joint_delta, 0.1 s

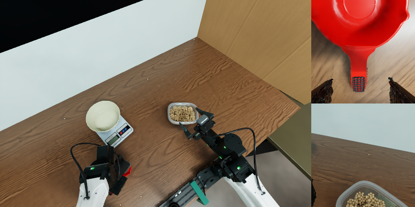R joints -2 1 1 -4 -8 -13, 242 -238 197, 99 9 -7, 10 -97 22, 92. L joints -25 91 51 -55 -2 38, 213 161 59, -7 8 -99, -88 -47 2, 45. Camera 138 9 771, 37 -25 -89, -55 -83 1

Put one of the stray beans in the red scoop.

L506457508469503470501
